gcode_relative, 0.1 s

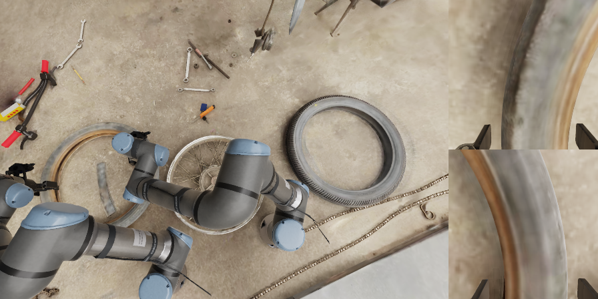R 521 195 38, 2 0 -100, -5 -100 0, 88. L 549 691 39, -1 0 -100, -6 -100 0, 87. Camera 163 -61 1051, 27 -10 -96, -35 -94 0

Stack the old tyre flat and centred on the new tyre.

T1 G91 G1 X0.0 Y0.0 Z-0.8
T2 G91 G1 X-0.1 Y-0.1 Z-0.9 A0.0 B0.0 C0.0 S87.6
